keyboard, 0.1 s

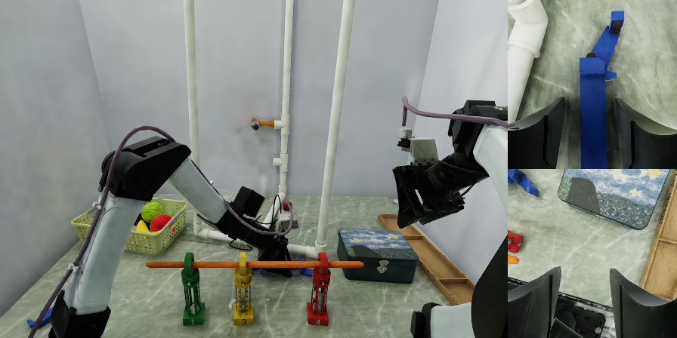R 321 288 493, -17 74 65, 97 0 26, 45. L 93 499 609, 87 49 -4, -5 2 -100, 47. Camera 520, 0 35 94, 100 0 0

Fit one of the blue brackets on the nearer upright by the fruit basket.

L> x1
